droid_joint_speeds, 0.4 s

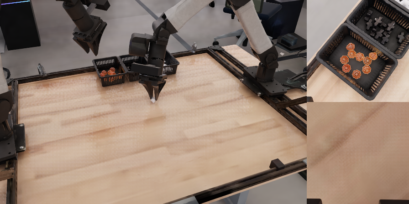R joints -7 124 86 -39 -21 -59, 69 -40 18, -30 26 -92, 67 75 0, 14. L joints 31 100 80 -41 0 0, 238 142 154, 29 -40 -87, -80 -60 0, 38. Camera -727 264 595, 77 -29 -57, -35 -94 0

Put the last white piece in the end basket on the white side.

[-0.19, -0.32, 0.34, -0.67, 0.04, -0.02, 1.00, 0.00, 0.00, 0.00, 0.00, 0.00, 0.00, 0.47]
